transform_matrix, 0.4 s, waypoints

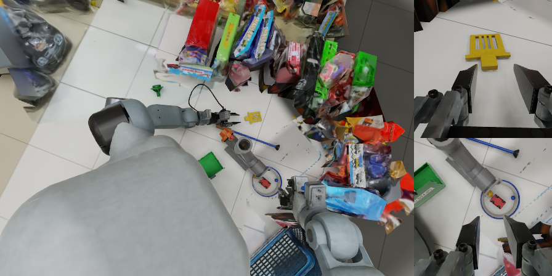R 312 -153 421, 13 22 -97, 87 -50 0, 27. L 411 195 45, 83 -38 -40, -42 -91 0, 39. Camera 109 29 1191, 8 14 -99, 86 -51 0
right matrix: 0.483 0.867 0.128 0.312 0.837 -0.499 0.224 -0.153 0.258 -0.001 -0.966 0.421; gripper: 0.027
left matrix: 0.367 -0.417 0.832 0.411 -0.165 -0.909 -0.383 0.195 0.915 0.003 -0.402 0.045; gripper: 0.039

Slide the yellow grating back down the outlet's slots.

right matrix: 0.483 0.866 0.129 0.311 0.837 -0.500 0.224 -0.177 0.258 0.000 -0.966 0.433
left matrix: 0.382 -0.343 0.858 0.413 -0.131 -0.939 -0.317 0.194 0.915 0.009 -0.404 0.030; gripper: 0.040
